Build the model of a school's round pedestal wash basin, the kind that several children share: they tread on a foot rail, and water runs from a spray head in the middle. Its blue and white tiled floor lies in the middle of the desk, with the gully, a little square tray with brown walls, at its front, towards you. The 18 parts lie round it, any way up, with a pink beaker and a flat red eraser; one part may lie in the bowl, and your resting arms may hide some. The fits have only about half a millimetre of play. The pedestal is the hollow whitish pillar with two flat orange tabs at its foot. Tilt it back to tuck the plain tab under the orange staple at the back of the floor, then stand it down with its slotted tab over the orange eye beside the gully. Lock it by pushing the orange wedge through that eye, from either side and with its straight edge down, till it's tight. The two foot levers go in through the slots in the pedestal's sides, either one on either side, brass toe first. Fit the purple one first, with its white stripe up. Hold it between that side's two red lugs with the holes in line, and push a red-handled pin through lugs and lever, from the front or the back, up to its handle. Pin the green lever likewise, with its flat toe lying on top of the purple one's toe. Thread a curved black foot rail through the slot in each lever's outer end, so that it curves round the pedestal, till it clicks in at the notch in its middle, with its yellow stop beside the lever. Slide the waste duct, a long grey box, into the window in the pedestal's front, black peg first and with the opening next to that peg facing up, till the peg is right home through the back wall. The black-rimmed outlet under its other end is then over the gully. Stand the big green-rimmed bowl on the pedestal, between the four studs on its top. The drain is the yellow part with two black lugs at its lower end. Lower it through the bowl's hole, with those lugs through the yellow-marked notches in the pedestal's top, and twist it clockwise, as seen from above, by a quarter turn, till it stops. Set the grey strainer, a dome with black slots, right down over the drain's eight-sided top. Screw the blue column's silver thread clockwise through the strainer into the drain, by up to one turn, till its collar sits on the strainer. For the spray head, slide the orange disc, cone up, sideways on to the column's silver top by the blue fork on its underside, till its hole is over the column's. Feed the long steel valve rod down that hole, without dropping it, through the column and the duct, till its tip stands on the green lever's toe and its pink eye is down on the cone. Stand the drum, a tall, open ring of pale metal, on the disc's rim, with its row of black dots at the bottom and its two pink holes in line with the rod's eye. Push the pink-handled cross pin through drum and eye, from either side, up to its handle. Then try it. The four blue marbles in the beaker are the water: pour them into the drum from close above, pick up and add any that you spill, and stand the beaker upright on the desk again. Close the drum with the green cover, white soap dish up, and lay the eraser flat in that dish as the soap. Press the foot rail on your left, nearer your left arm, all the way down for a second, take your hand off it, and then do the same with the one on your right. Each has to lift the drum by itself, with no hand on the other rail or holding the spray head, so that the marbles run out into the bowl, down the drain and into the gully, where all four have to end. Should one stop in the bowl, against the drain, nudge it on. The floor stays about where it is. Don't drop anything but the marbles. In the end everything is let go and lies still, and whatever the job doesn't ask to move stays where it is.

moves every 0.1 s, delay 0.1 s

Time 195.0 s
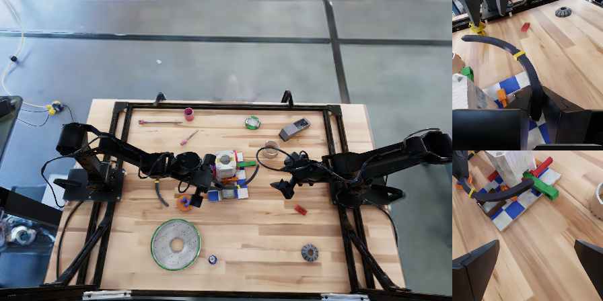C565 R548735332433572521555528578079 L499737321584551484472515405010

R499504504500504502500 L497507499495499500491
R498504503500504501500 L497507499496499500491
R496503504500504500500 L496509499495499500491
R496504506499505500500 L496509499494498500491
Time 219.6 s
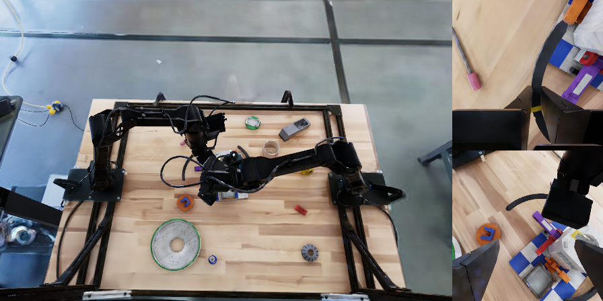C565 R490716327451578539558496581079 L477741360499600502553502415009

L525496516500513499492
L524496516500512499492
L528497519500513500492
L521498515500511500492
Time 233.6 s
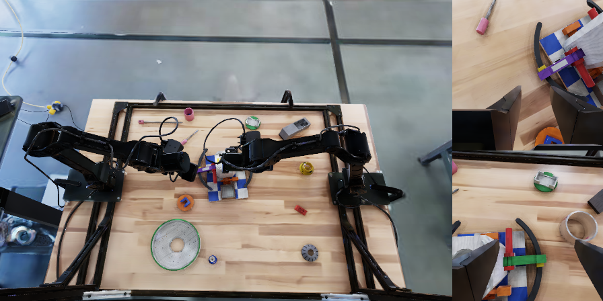C565 R525726355498580560600500504079 L464734342535586536588482456050

R511503509499509501500 L499499494506504495530
R509502507500507500500 L500499495505503496518
R509502507500507500500 L500499495505504496508
R510502509499508500500 L500500495505504496500
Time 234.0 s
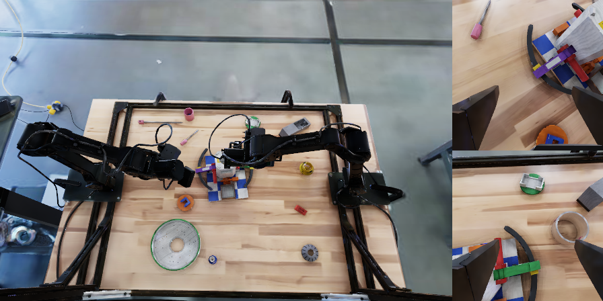C565 R530727358504580560600500493079 L464733340543581540584480450079

R511503510499509501500 L500499494506505495500
R511503509499509501500 L501499494506505495500
R509503507500507500500 L500499496504503496500
R509502507500507500500 L501499495504503496500
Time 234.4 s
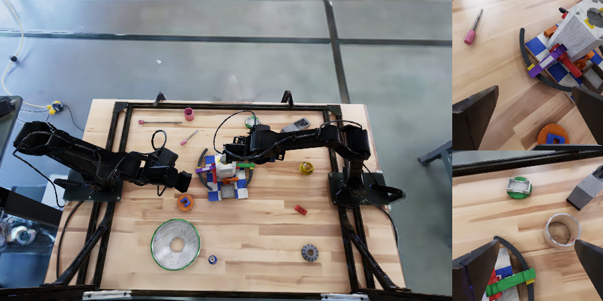C565 R534728361510581558598502480079 L464733337551575542579478443079

R511503508499508500500 L501500494505504496500
R512503509499508500500 L502500493506505495500
R512503509499508500500 L501499494506505495500
R509502507500507500500 L501499495504504495500
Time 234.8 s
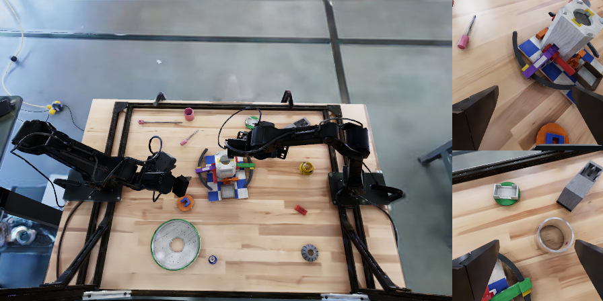C565 R538729365517581556595501470079 L464733335558568544574477437079

R509502507500507500481 L501499494504504496500
R511503508499508500481 L502500493505504496500
R512503510499509500487 L502500492506504495500
R511503510499509500500 L502500493506505495500
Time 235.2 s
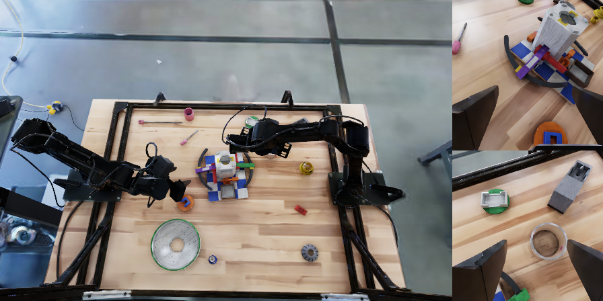C565 R542730368523581554592501460061 L465732332565562545569477431079

R508502507500507500500 L501500495505504497500
R509503506500507500500 L502500495504503497500
R510502508500508501500 L502501493504503497500
R512503509499509500500 L502501493505504497500
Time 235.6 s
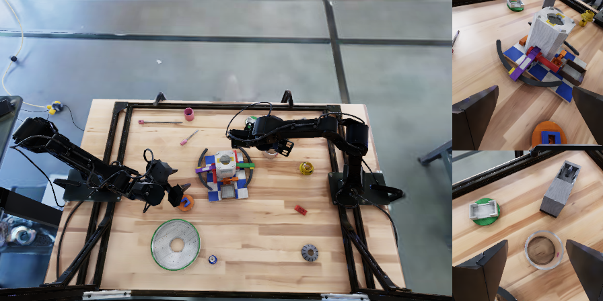C565 R546731371528581551587501450060 L465732329570555545564478427079

R511503509499509500500 L502500493505504497500
R508502507499507500500 L502500495504503497500
R508502507500507500500 L502501495504502498500
R510503508500508501500 L502502495503502499500
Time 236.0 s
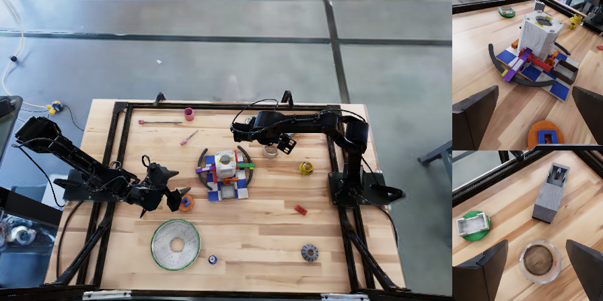C565 R550732374533582547581501441060 L466732327574550544560480423079

R511504509500508501500 L502501495503503499500
R511503509499508500500 L503501495504503498500
R507501506499506500500 L502501497503501498500
R506501505500505501500 L501501498502501499500
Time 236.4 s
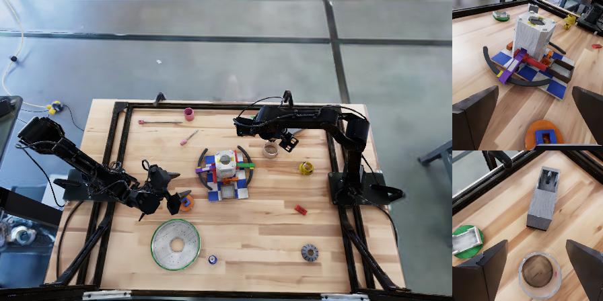C565 R555733377538582542574501433060 L467733325577546544556482419079

R507502506500506500500 L501501498502501500500
R507503506500506500500 L502501496502502499500
R507502506500506501500 L502501496503502499500
R506501504500504501500 L502501498
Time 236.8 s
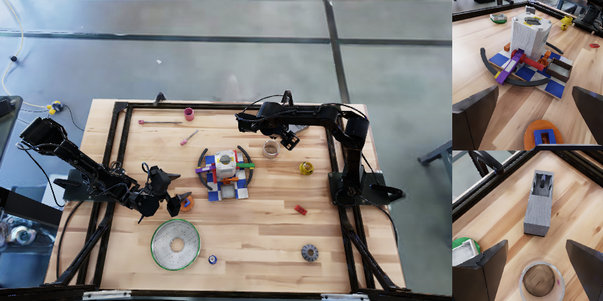C565 R558734379541582540569501427060 L467733324579544543555483418079

R504501504500504501500
R505501505500504500500
R504501505500504500500
R504501504499503500500
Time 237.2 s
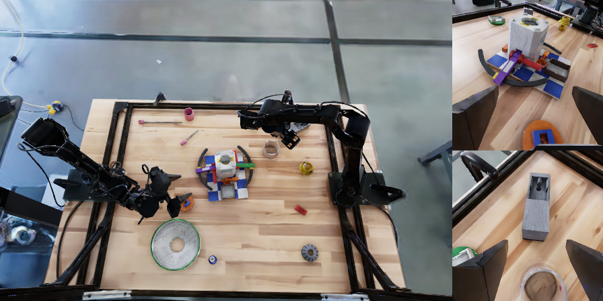C565 R560734380543582537565501424060 L467733323579544544554484418079

R503501503499503501500
R502500503
R502501502500502500500
R503501502500502500500
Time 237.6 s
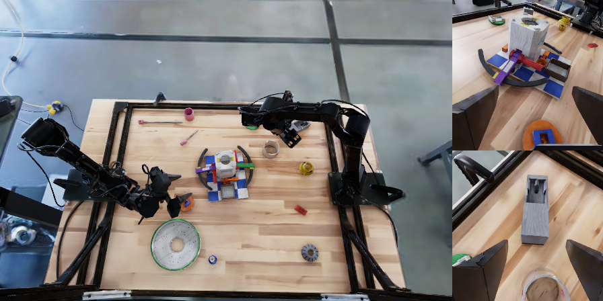C565 R561735381543583535562501422060 L467734323579544544554484418079

R503501503500503501500
R504501503
R503501503500503500500
R502500502
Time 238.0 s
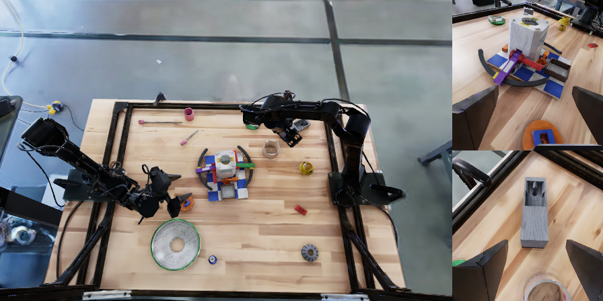C565 R562735383544583534559501420060 L467734323579544544554484418079

R501501502
R502500503500502501500
R503500503
R503501503500503501500
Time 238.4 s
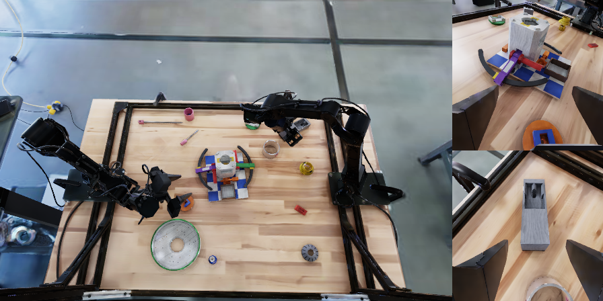C565 R564735384545583532557501418060 L467734323579544544554484418079

hold
hold
hold
hold
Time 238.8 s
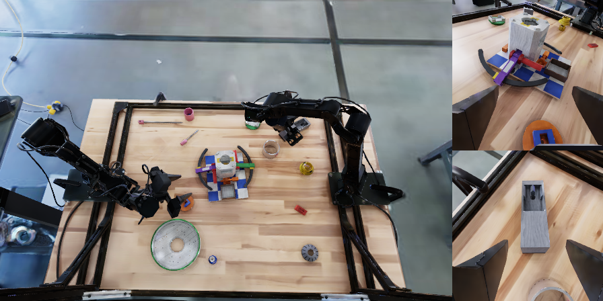C565 R564736384545583532556501417060 L467733323579544544554484418079

hold
R502503501
R504508503
R506512504
R506512505
R506512505
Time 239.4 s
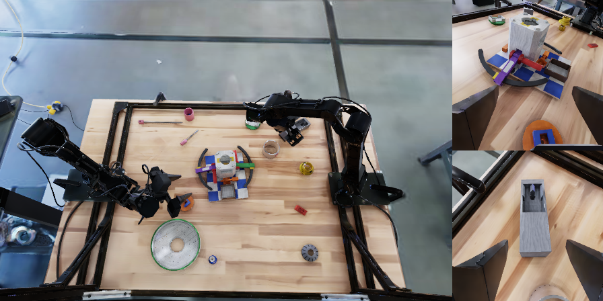C565 R566740385545584531555502417060 L467733323579544544554484418079

R504507503
R503506503
R504508503
R506510503
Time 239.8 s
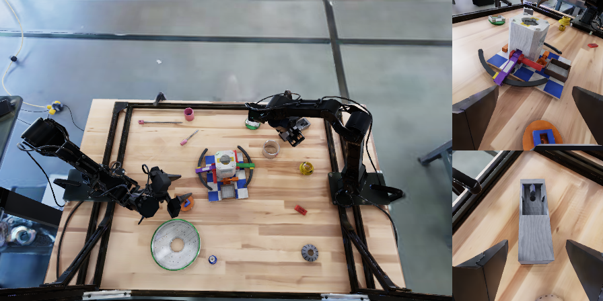C565 R568743386545583531555501417060 L467733323579544544554484418079

R503506503
R503505503
R503506503
R503507502
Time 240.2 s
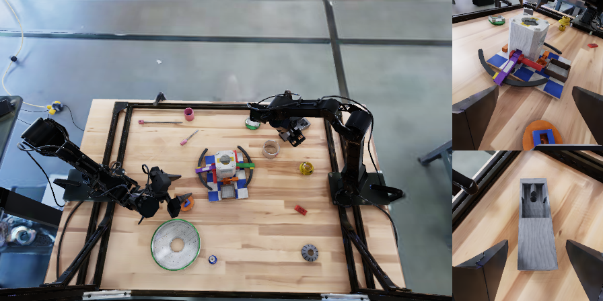C565 R569745387545583531555501417060 L467733323579544544554484418079

R502505502
R503504502
R503505501
R503505502
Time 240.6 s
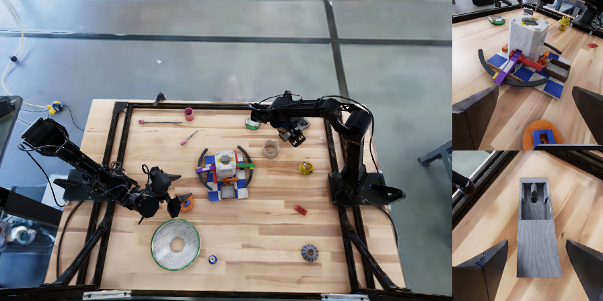C565 R570747388545583531555501417060 L467733323579544544554484418079

R502505502
R502504502
R502504501
R503505501
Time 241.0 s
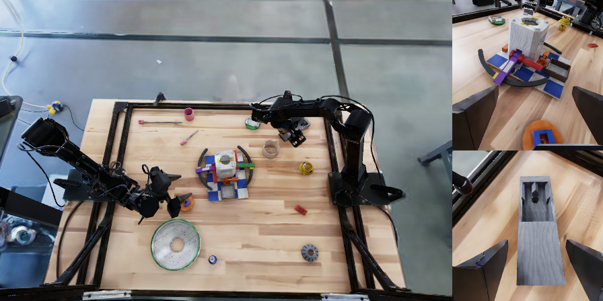C565 R571749389545584531555502417060 L467733323579544544554484418079

R502504501
R502504501
R502504502
R503504502
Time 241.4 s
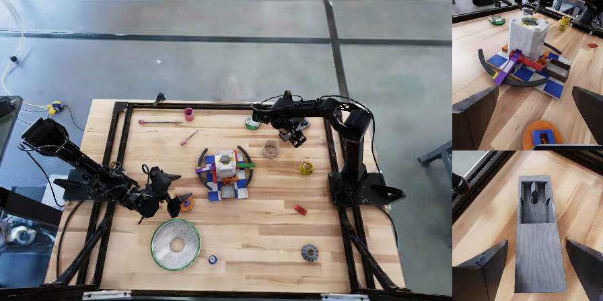C565 R572750389545584531555501417060 L467733323579544544554484418079

R502504502
R502504501
R502503500
R501501501500500499460
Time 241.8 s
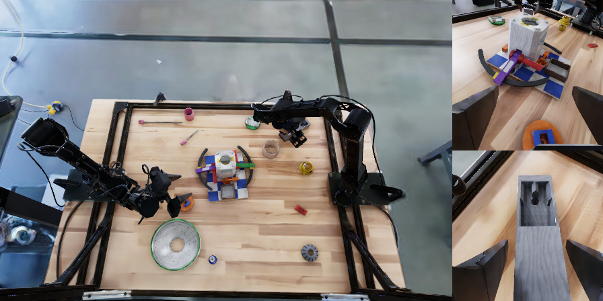C565 R573752389545584531555501417060 L467733323579544544554484418079

R500500501500499499460
R500500500500500500460
R500500500500500500460
R500500500500500500460
